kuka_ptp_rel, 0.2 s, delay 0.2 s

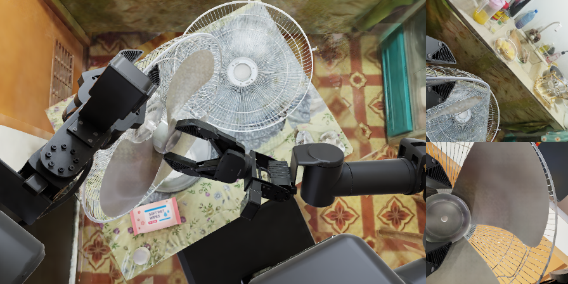R joints -21 -43 66 -128 10 8 -22, 371 99 373, 62 76 19, 51 -58 64, 74. L joints 54 118 95 -127 103 61 6, 457 92 553, 61 -51 -61, -79 -48 -38, 26. Camera 231 61 1047, 15 -6 -99, -35 -94 0

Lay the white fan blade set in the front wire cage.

R: PTP_REL {A1 1.25, A2 -2.07, A3 0.22, A4 -2.09, A5 0.62, A6 0.02, A7 -0.87}
R: GRIP(33.1)
L: GRIP(0.0)
